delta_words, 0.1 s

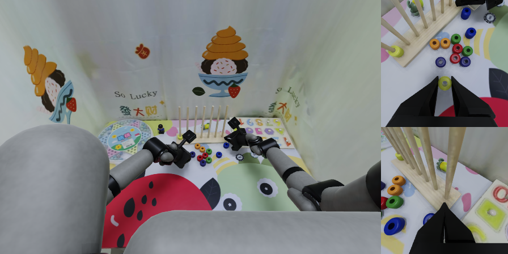R 177 659 551, -58 59 56, 70 0 72, 0. L -19 638 424, 43 82 37, 69 -3 -72, 28. Base. Camera 682, 0 72 69, 100 0 0

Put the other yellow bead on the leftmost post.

R right 1 down 4 near 3 tipnear 1 L left 3 up 45 away 11 tipaway 1 close 28 B500500500
